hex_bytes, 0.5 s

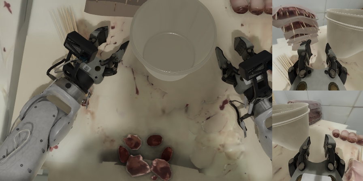R 211 917 332, -48 4 88, 88 3 48, 47. L -46 920 350, 61 5 79, 80 -4 -60, 45. Camera 995, 0 97 24, 100 0 0

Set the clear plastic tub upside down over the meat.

8096AD8F78008008009F97F89809197FB800800A17
